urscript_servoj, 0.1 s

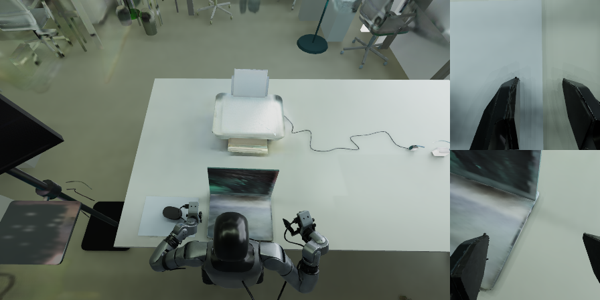R joints 21 -38 -70 -49 28 74 73, 167 -270 188, 73 35 -59, 40 -91 -5, 80. L joints 7 61 -10 -36 -82 38 47, 222 193 17, 61 0 -79, -1 -100 0, 36. Camera -92 21 1204, 51 2 -86, 3 -100 -1
servoj([0.3607, -0.6694, -1.2251, -0.8527, 0.4864, 1.2997, 1.2817]) # right
rq_move(0) # right
servoj([0.1299, 1.0698, -0.1789, -0.6370, -1.4318, 0.6696, 0.8250]) # left
rq_move(141) # left

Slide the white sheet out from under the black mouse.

servoj([0.1251, 1.0502, -0.2023, -0.6208, -1.3986, 0.6638, 0.8107]) # left
rq_move(143) # left
